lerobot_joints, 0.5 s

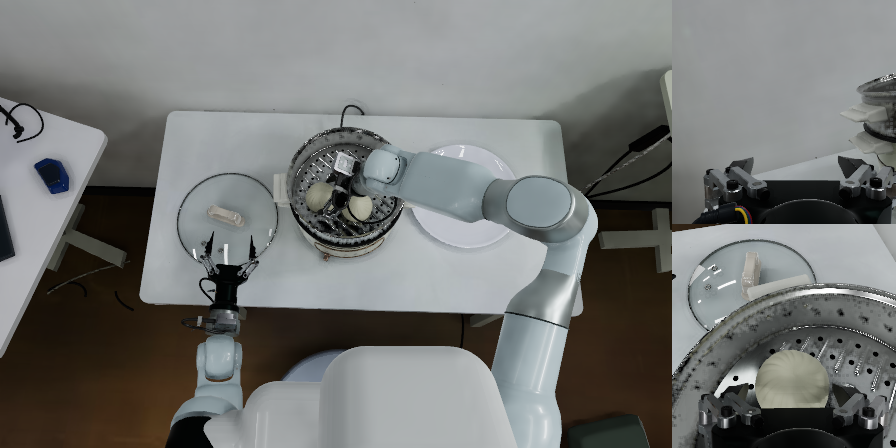R joints 39 74 -102 80 89 -21 -18, 541 71 166, 13 48 -87, 97 -26 0, 90. L joints 96 -84 -40 -112 5 -10 5, 433 284 186, 100 -1 -7, -2 -97 -25, 90. Camera 76 22 1345, 32 1 -95, 2 -100 -1
{"right_j1.pos": 39.3, "right_j2.pos": 73.7, "right_j3.pos": -102.0, "right_j4.pos": 79.5, "right_j5.pos": 89.4, "right_j6.pos": -21.4, "right_j7.pos": -17.9, "right_grip.pos": 100, "left_j1.pos": 96.0, "left_j2.pos": -84.0, "left_j3.pos": -40.0, "left_j4.pos": -111.6, "left_j5.pos": 5.2, "left_j6.pos": -10.5, "left_j7.pos": 5.0, "left_grip.pos": 100}

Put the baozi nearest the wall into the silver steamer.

{"right_j1.pos": 46.9, "right_j2.pos": 64.8, "right_j3.pos": -102.6, "right_j4.pos": 86.3, "right_j5.pos": 91.4, "right_j6.pos": -24.7, "right_j7.pos": -18.3, "right_grip.pos": 100, "left_j1.pos": 96.0, "left_j2.pos": -84.0, "left_j3.pos": -40.0, "left_j4.pos": -111.6, "left_j5.pos": 5.2, "left_j6.pos": -10.5, "left_j7.pos": 5.0, "left_grip.pos": 100}
